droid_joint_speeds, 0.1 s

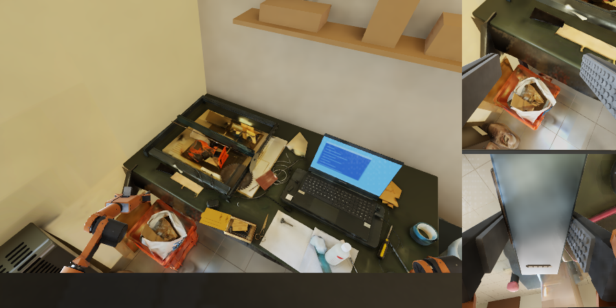R joints 90 -53 -102 -78 28 88 -32, 126 -560 61, -24 -17 -95, 58 -81 0, 46. L joints -80 -89 104 -100 16 46 -19, 546 393 198, 72 1 -70, 0 -100 -2, 73. Torso joints 210. Base. Camera 55 1 1013, 66 0 -75, 0 -100 0

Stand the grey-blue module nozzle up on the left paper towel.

[-0.59, 0.15, 0.48, -0.88, 0.36, -0.20, 0.43, 0.99, 0.00, 0.00, 0.00, 0.00, 0.00, 0.00, 0.00, 0.00, 0.000, 0.000, 0.000, 0.00]
